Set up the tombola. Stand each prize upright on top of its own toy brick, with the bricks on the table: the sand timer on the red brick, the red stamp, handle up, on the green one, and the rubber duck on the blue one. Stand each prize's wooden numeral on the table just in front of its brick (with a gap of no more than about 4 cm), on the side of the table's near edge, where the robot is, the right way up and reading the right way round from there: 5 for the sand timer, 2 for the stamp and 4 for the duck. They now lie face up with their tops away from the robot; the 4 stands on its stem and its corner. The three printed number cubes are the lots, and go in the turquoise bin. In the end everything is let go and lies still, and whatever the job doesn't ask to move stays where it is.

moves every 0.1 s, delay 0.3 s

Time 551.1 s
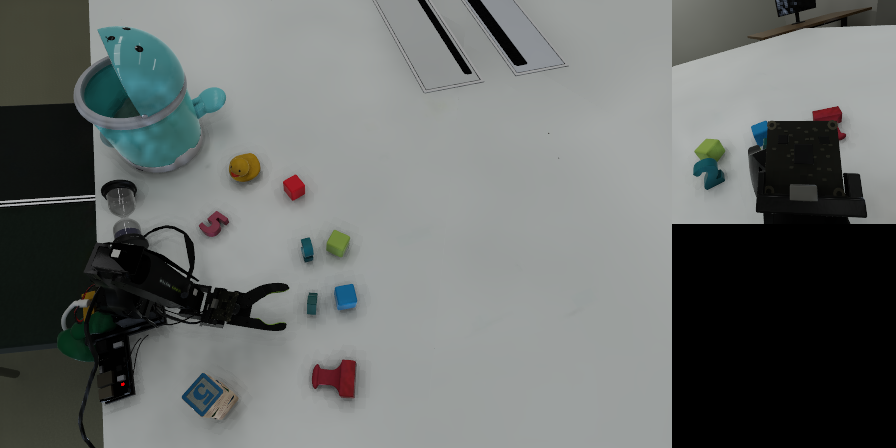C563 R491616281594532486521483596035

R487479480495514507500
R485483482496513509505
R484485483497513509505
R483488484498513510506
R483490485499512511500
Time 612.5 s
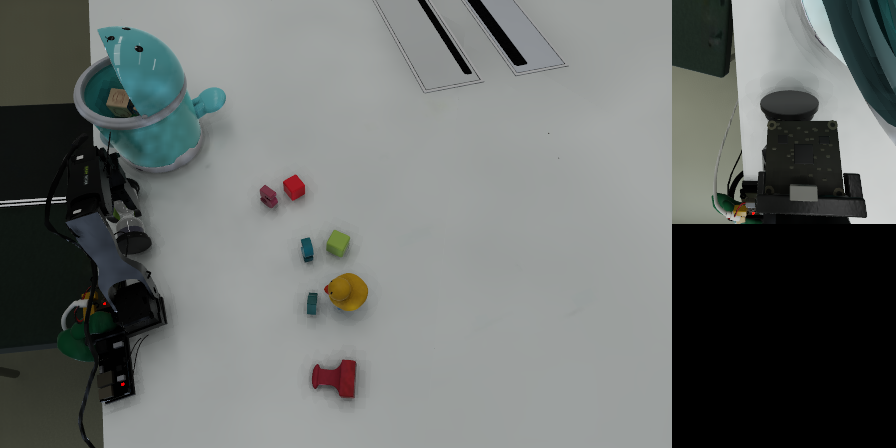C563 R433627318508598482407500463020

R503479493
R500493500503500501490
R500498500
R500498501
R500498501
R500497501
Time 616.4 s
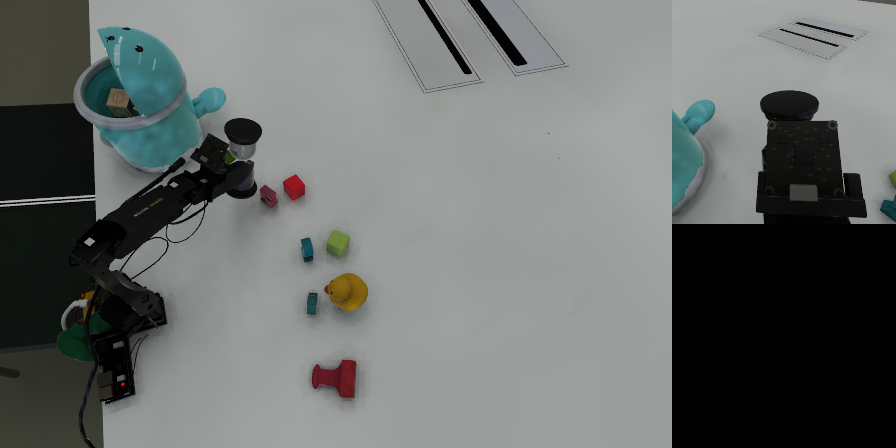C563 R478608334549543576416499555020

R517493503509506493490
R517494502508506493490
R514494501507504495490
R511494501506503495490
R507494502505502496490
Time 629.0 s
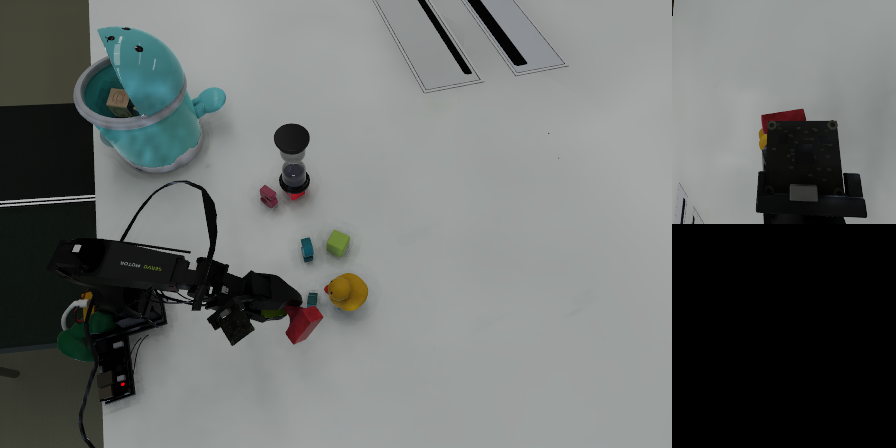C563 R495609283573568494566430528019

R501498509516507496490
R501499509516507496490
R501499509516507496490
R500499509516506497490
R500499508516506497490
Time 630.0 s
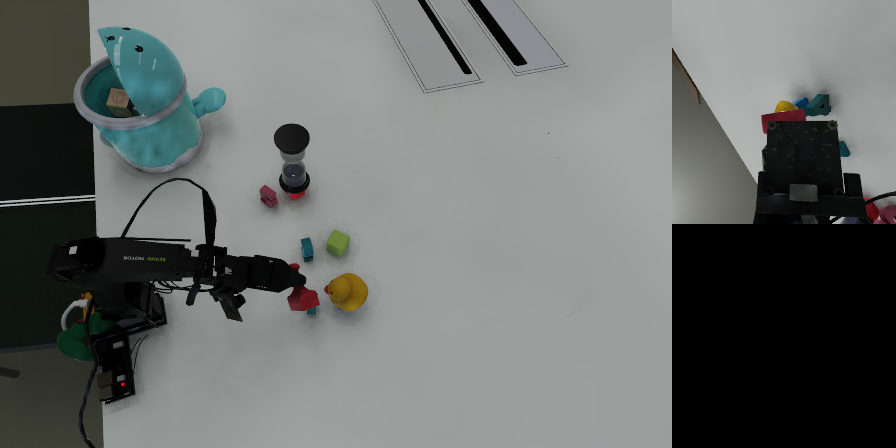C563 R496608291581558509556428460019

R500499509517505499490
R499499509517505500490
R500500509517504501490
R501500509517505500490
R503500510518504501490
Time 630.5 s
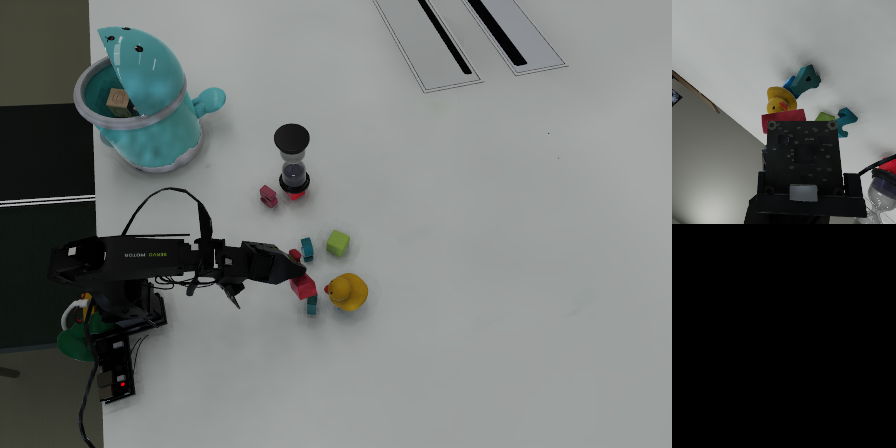C563 R496608295583553517548445432019

R504501511518504502490
R506500512518504501490
R508501512517504501490
R513502513517504501490
R516503515518504502490
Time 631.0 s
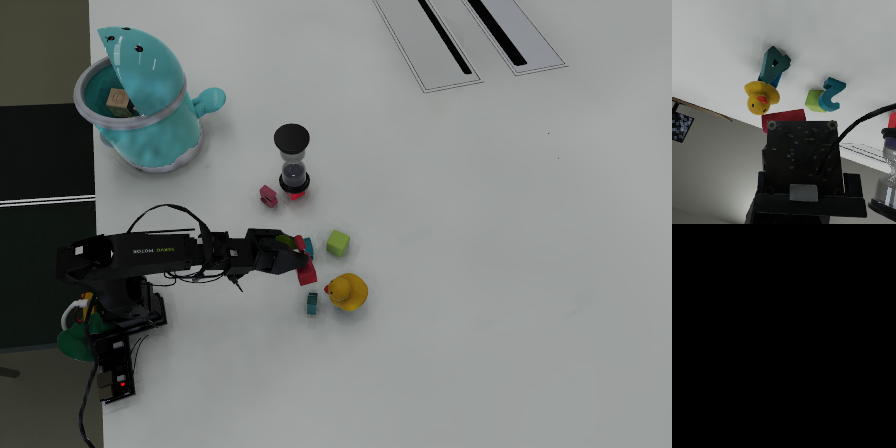C563 R498608299584548524540474412019

R516503515515503501490
R513503513511501500490
R510502511509501501490
R509501509507501500490
R506500506505500500490
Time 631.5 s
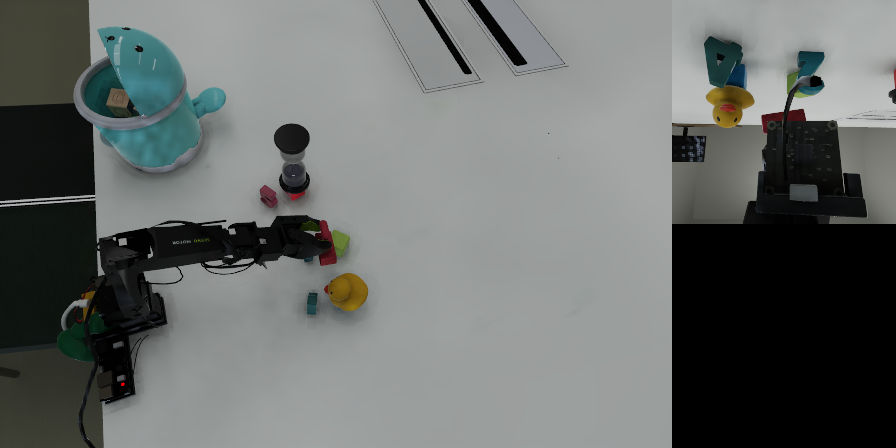C563 R505610305585543530533502406019

R502503505
R501505505502499500490
R502506504
R502506504502500500490
R502504504503500499490
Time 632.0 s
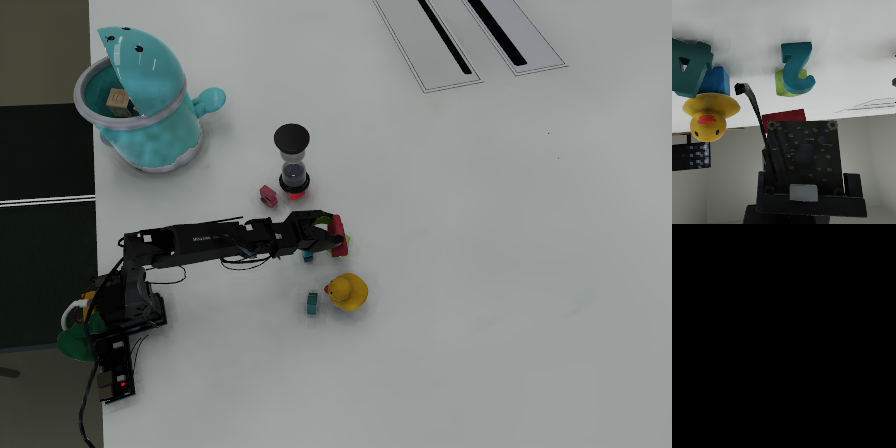C563 R508612307585542532531510405019

R501501503
R499500503
R499499503
R499499502
R500499502
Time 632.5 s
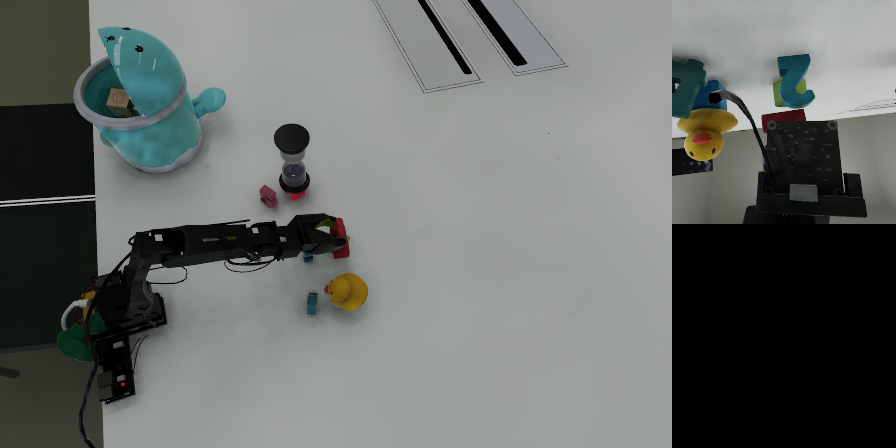C563 R509614308585541532530512405019

R499500502
hold
hold
hold
hold
R500502502500499500490
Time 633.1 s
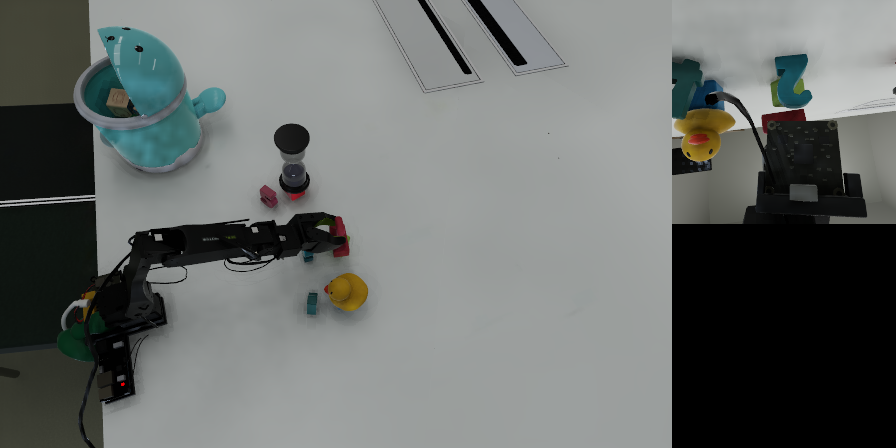C563 R509614308585541533531512406019

R500505504
R500506504500498500490
R500505503
R499504502
R499504500
R500503500499500501514
R500502500499500501513
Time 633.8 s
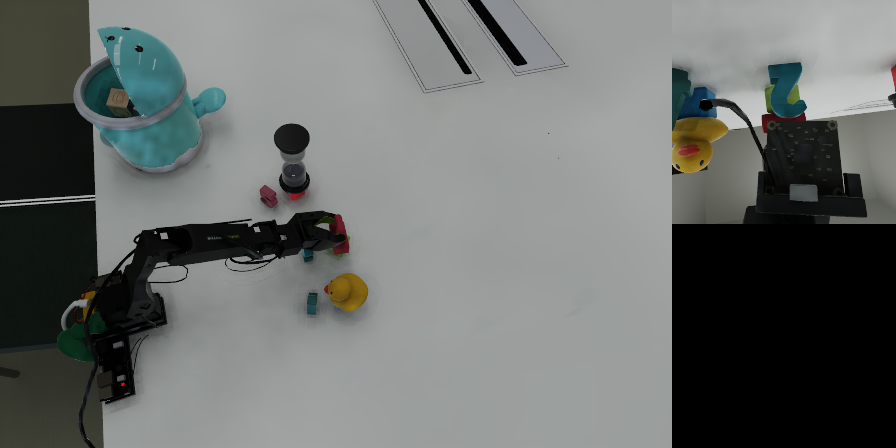C563 R509616310585540536533512407019

R500502500499500501511
R500502499499500501505
R499502499
hold
hold
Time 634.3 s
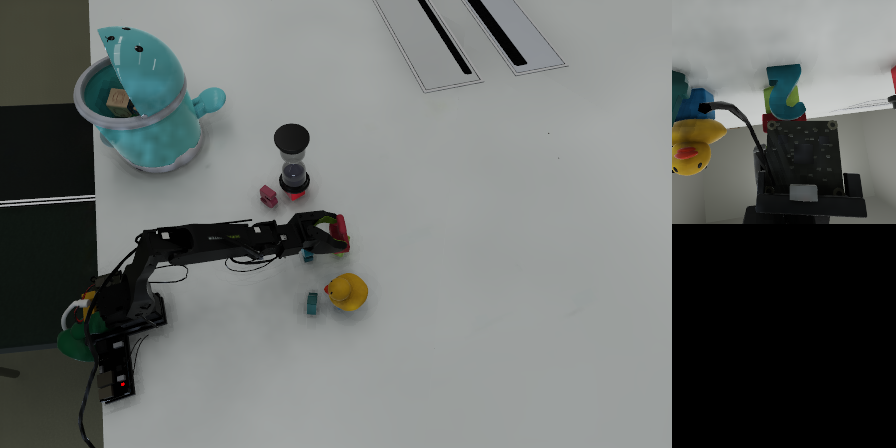C563 R509616310585539536534512407031

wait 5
R500500502
R499501504500498500500
R493497501
R487493497
R481484492
R476479490
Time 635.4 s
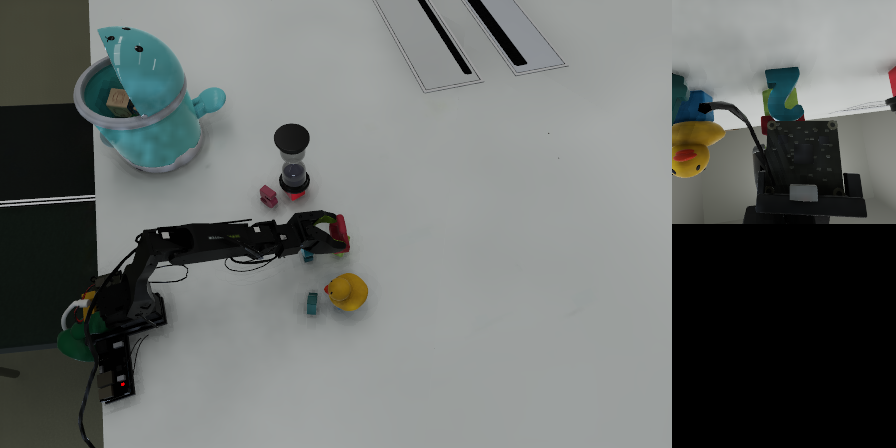C563 R507618310583542536534512407031

R474472490
R473468489
R485479494
R496494499
hold
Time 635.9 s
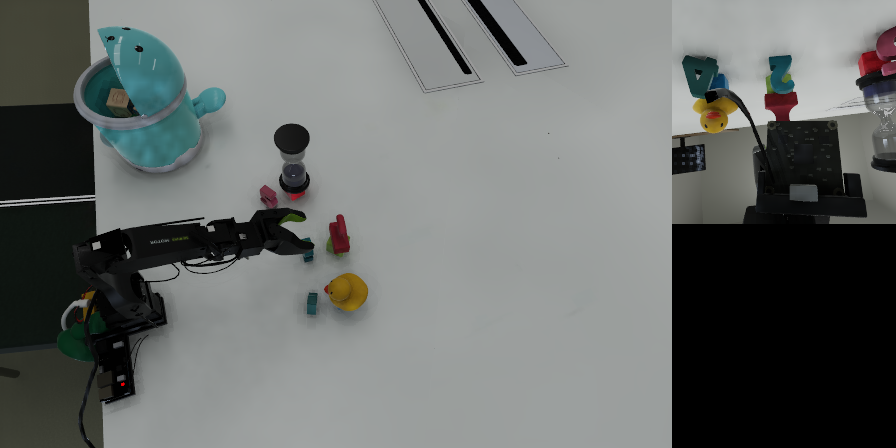C563 R495605305584541536535512407031

hold
hold
hold
hold
hold
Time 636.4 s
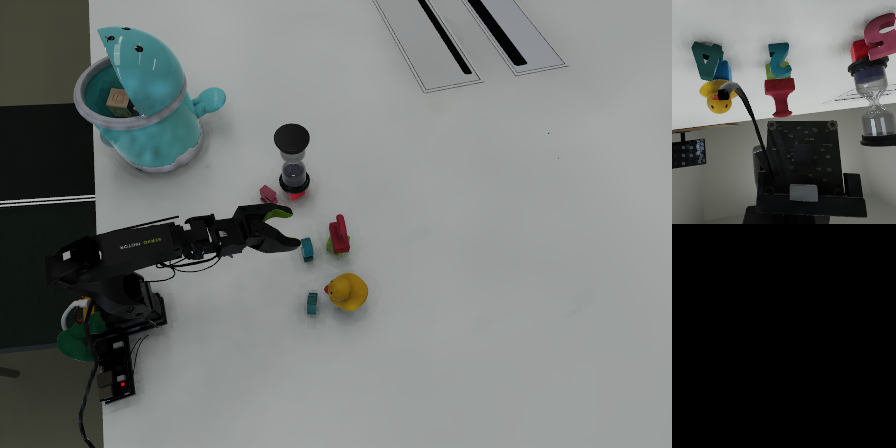C563 R494603305584539537535512407031

hold
hold
hold
hold
hold
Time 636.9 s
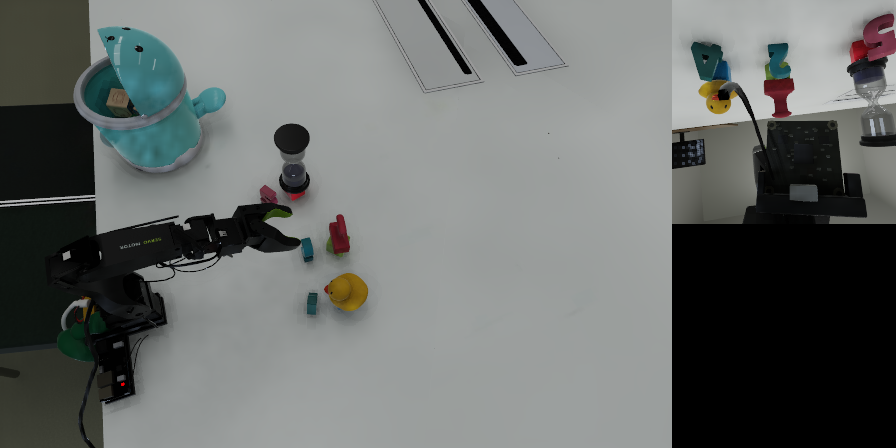C563 R494603305584539537535512407031

hold
hold
hold
hold
hold
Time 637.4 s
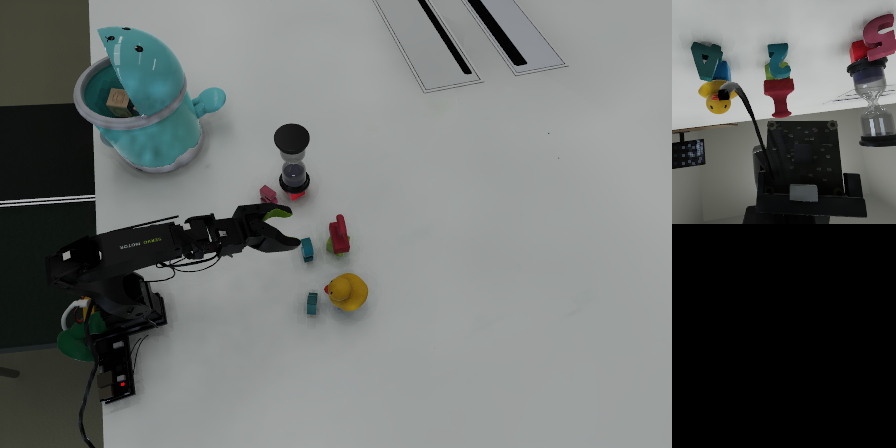C563 R494603305584539537535512407031

done
